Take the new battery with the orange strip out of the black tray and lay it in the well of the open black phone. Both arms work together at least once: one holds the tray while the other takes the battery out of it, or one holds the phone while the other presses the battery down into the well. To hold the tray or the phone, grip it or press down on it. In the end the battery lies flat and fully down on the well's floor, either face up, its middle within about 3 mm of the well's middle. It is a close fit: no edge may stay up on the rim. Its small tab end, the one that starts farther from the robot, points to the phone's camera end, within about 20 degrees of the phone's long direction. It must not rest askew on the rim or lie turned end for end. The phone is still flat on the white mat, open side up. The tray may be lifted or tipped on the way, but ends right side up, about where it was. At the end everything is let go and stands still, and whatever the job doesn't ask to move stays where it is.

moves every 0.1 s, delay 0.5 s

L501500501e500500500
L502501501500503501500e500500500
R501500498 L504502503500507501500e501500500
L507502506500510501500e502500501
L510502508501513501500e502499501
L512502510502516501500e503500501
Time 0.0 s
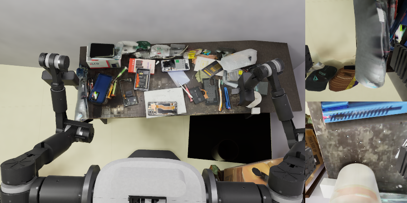C574 R614805349501600495502505600080e660760286 L396789355499600496600501499080e405778299

L514503511502518501500e504499501
L517503512501521502500e504499502
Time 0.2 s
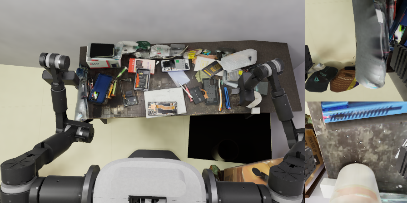C574 R615805349501600495502505600080e660760286 L397789356499600497600501496080e405778299

L519504513501523503500e504499502
L521504514502525503500e505499502
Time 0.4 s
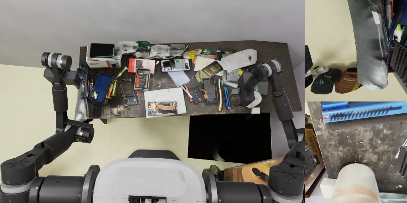C574 R615805349501600495502505600080e660760286 L398790358498600498599502487080e405777299

L523504514502527503500e505499502
L526504515502528503500e505498503
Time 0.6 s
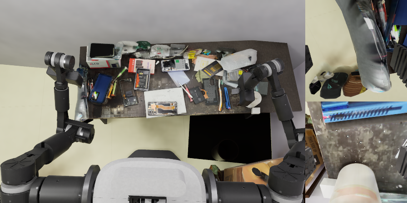C574 R615805349501600495502505600080e660760286 L401790360497600501596503474080e406777299

L528504515502530504500e506498503
L529504514503531505500e506498503
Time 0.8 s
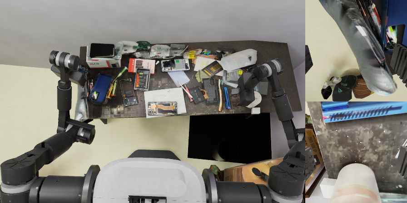C574 R615805349501600495502505600080e660760286 L404791363496600502591504458080e407777300

L531504514503532505500e506498502
L532504513502533505500e507497503
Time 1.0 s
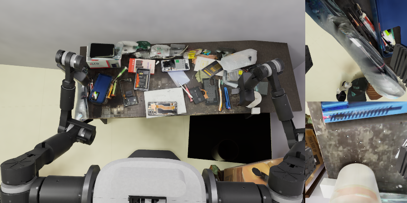C574 R615805349501600495502505600080e660760286 L409792367495600505580507440080e408777300

L533504512502533506500e507497503
L535505511503533507500e507497503
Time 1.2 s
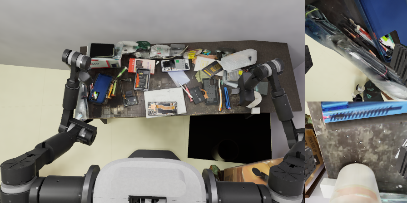C574 R615805349501600495502505600080e660760286 L415792370494599509564510424080e409776301

L536505510503533507500e508498502
L536505509502533507500e508497503
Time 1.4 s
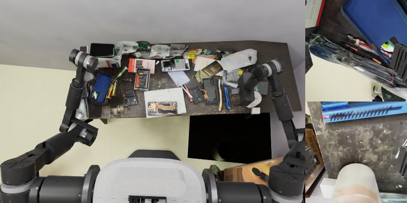C574 R615805349501600495502505600080e660760286 L422793374494599513543515411080e410776302

L536505507502533507500e507497503
L535505506503533508500e507498502
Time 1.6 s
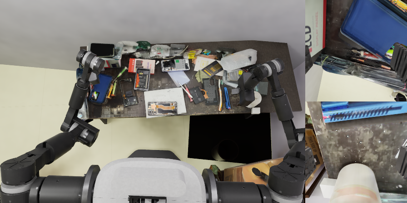C574 R615805349501600495502505600080e660760286 L429793377494598517518518403080e411775302

L535505505503532508500e507498502
L535505503503530508500e507498502
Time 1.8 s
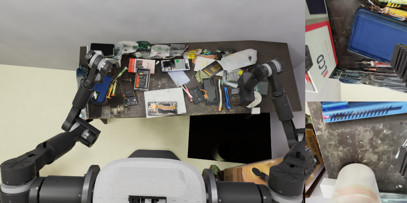C574 R615805349501600495502505600080e660760286 L437794380494598521491521403080e413775303

L533505502503529508500e507498502
L532505501503528508500e507498502
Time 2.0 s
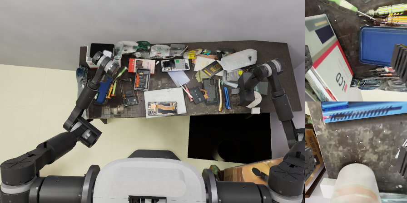C574 R615805349501600495502505600080e660760286 L445795383495597525465522409080e415774303

L530505500503526508500e507498501
L528505499503525508500e506498501
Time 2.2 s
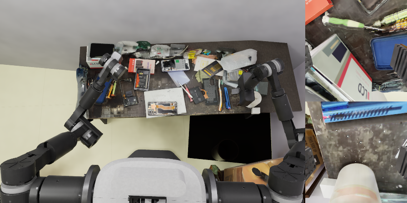C574 R615805349501600495502505600080e660760286 L453796384497596528442522421080e416774304

L526505498503523508500e505498501
L524505498503521507500e505498501
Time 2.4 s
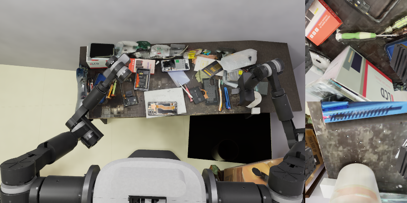C574 R615805349501600495502505600080e660760286 L461796385499595532424520438080e417773304

L521505498502518506500e505498501
L517504497502515506500e504498501
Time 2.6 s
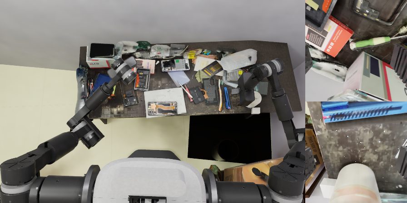C574 R615805349501600495502505600080e660760286 L468797385500594534412516456080e419772305

L515503498502513505500e504499501
L512503498501511504500e503499500
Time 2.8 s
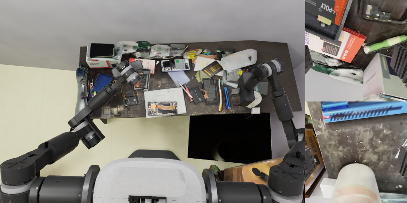C574 R615805349501600495502505600080e660760286 L474798385502593537404512474080e420772305

L508503498501507503500e502500500
L504502499501504502500e501500500
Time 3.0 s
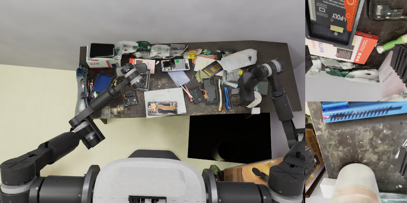C574 R615805349501600495502505600080e660760286 L480799385504592539401508490080e421772305

L500502499e500500500
L499502499
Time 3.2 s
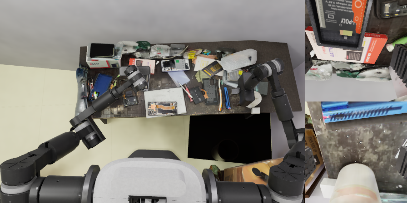C574 R615805349501600495502505600080e660760286 L484799384505592540400505501080e422771306

L499502499
L499502499
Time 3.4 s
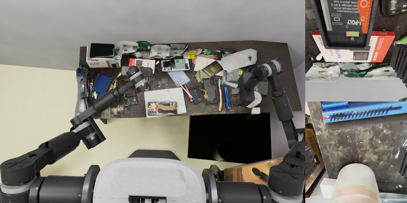C574 R615805349501600495502505600080e660760286 L486799384505591540400502509080e423771306

L499502500
hold
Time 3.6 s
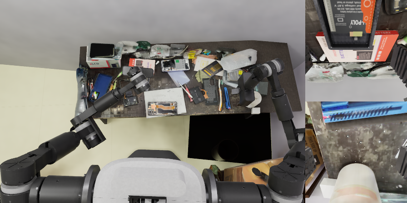C574 R615805349501600495502505600080e660760286 L487799384506591541401501511080e423771306

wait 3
R474506498501498506500e490510499
R409513492502496523500e466532494
R343508479502495540500e438553485
R396502482501497526500e456536488
R393484475499499530500e450536481
R369463471499502540500e436541472
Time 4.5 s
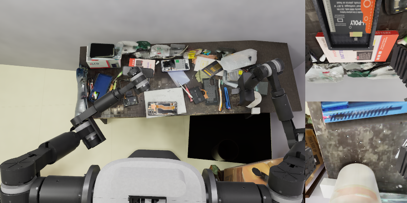C574 R613805349499600496501504600080e659761286 L487800384506591541401501511080e423771306

R402465474497502531500e447531475
R461485487498501513500e477512488
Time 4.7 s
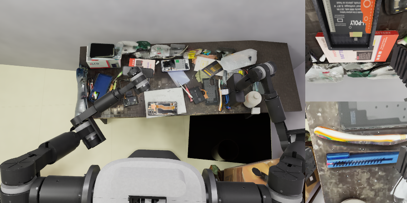C574 R589807348478598499498501600080e651768285 L487800384506591541401501511080e423771306

R492498497
hold
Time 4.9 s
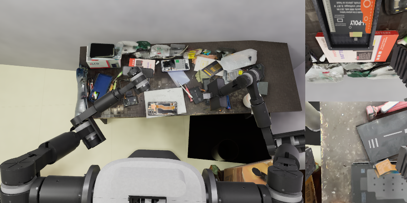C574 R565806344457590499496499600080e640777281 L487800384506591541401501511080e423771306

hold
hold
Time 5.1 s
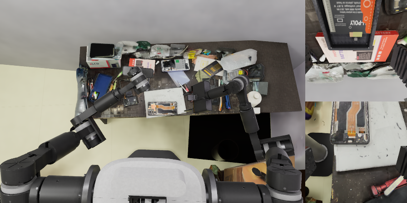C574 R539798339434575499497499600080e629784277 L487800384506591541401501511080e423771306

R500506500500500500473 L500504502500500500478
R499511500500500500473 L500508505499500500478
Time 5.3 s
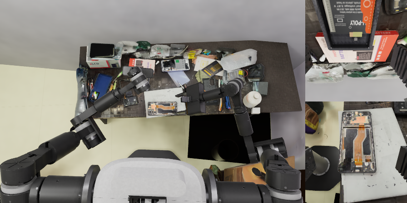C574 R533795337429571498498500600080e624786275 L487800384506591541401501511080e423771306

R499513500500500500488 L499509505499499500492
R499511500 L499507505e490495508
R499510499499500500471 L499506504500500500477e489494509
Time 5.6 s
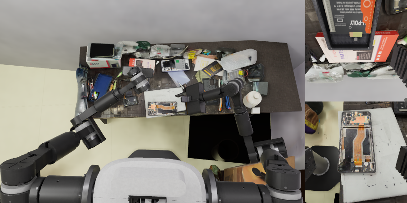C574 R533795337429571499498500600080e624786274 L487800384506591541401501511080e423771306

R499510499500500500472 L496505506501500501478
R499509500500500500487e506499499 L498506504500500501492
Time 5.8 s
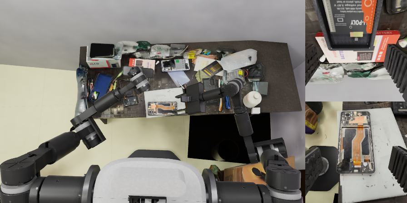C574 R533796337429570499498499600061e624786274 L487801384505591541401501512063e423771306

R499508499e507498501 L499506503
R501508500 L500504503
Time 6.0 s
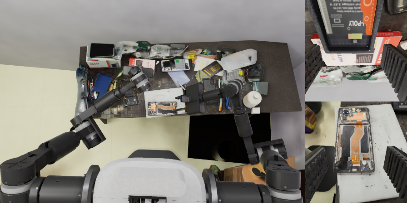C574 R533799338429570500498499600055e624787273 L488803385506591540401501511059e422771306

R500506500 L500504503
R500504500 L499503503e494497505
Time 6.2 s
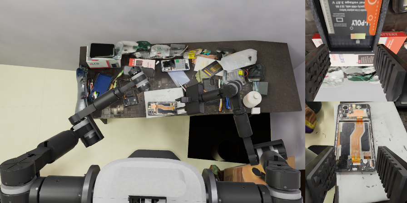C574 R533801338429571500499499600035e624787272 L488804386506591540401501511041e421769308

R500504500500500500473 L499503502500499500478e494496505
R499505500500500500473 L498502503500499500478
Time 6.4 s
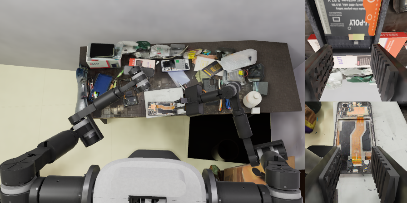C574 R532803337429570499499499600028e625787271 L487805387505591540401501511037e420769308

R499505499500500500489 L500503502500500500493
R500504500 L499502502
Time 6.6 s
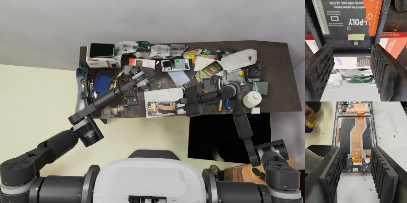C574 R532804338429570499499499600027e626787271 L487806388505591540401501511037e420769308

R500504500e506498502 L499502502
R500503500e506497502 L500502502
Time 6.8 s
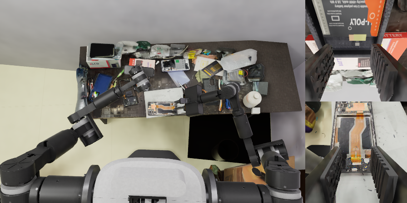C574 R532805338429570500499499600019e626787271 L488807388505591540401501511029e420769309

R501503500 L500502501
R500503500 L500502501
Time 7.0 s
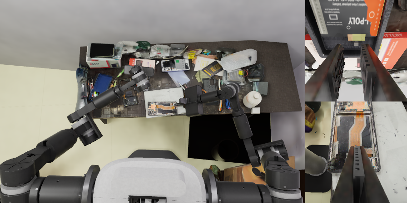C574 R532806338429570500499499600000e626787271 L488807388505591540401501511016e419768309

R500503500 L500502501
R500502500 L500501501
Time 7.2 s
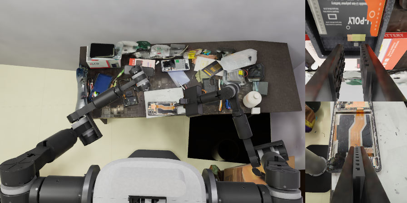C574 R532807338429570500499499600000e626788270 L487808389505591540401501511016e419768309

R499502500 L500501501
R499503500 L499502501
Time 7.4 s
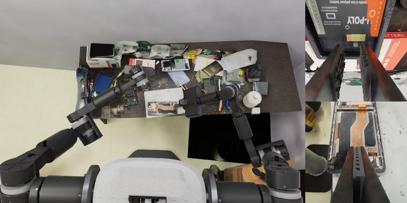C574 R532808337429571499498500600000e627787270 L487808389505591540401501511016e419768310

R500502500 L499502501
R500502500e506497502 L500502501
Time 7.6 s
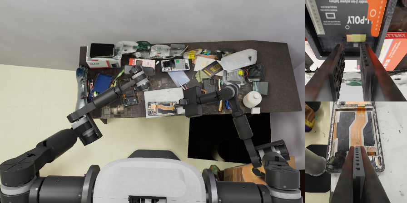C574 R532808338429570499499500600000e627787270 L487809389505591540401501511016e419768310

R500503500e506497502
R501504498 L500501501
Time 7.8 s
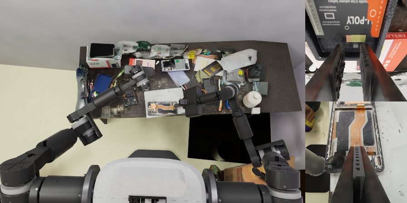C574 R532809338429570499499499600000e627787270 L487809389505591540401501511016e419768310

R500502500 L499502501
L499501501
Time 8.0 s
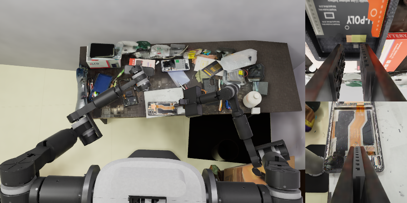C574 R532809338429570500499499600000e627787270 L488809390505591540401501511016e419768310

hold
hold
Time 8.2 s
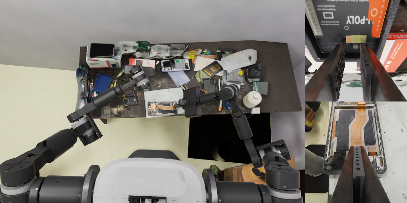C574 R531810337429570499499499600000e628787270 L487810390505591540401501511016e419768310

hold
R500501500 L500501500
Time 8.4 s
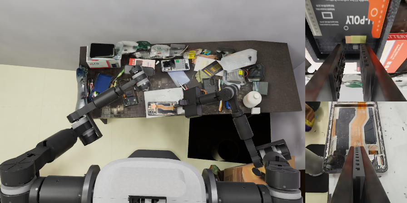C574 R532810337429571499499500600000e628787270 L487810390505591540401501511016e419768310

R500502499 L500502501
R500502499 L499502501
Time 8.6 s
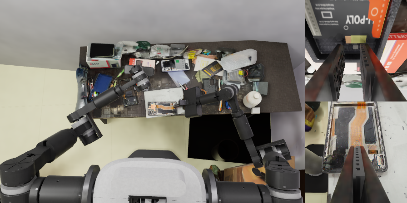C574 R532811338429571499499500600000e628787270 L487810390505591540401501511016e419768310

R500502500 L499502500
R500502499 L499502500
R500503499 L499503501
R500503499 L499503501
R500502500 L499502500
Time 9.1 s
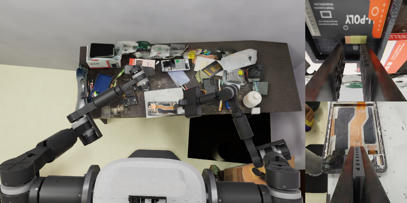C574 R531811338429570500499499600000e628787270 L487811390505591540401501511016e419768310

R500502500e505497502 L499502500
Re506497503
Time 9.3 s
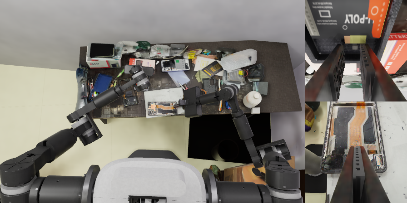C574 R531811338429570500499499600000e628787270 L487811391505591540401501511016e419768310

hold
hold
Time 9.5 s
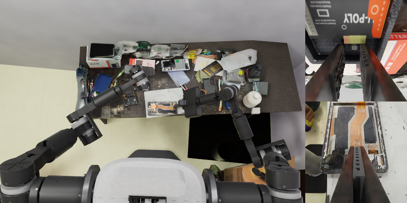C574 R531811338429570500499499600000e628787270 L487811391505591540401501511016e419768310

hold
hold
